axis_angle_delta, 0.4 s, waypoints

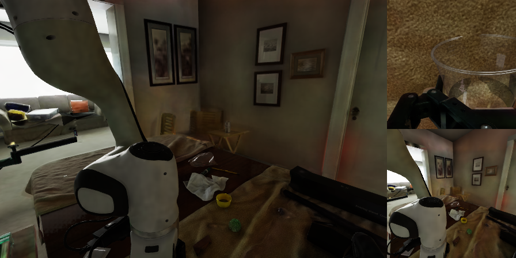R 335 -191 32, -1 2 -100, 98 20 -1, 82. Camera 203 -467 487, 63 73 -26, 76 -65 -2

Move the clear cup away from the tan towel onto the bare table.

position: 0.9 14.2 0.6; rotation: -0.05 -0.01 -1.00 31.8; gripper: 8.3
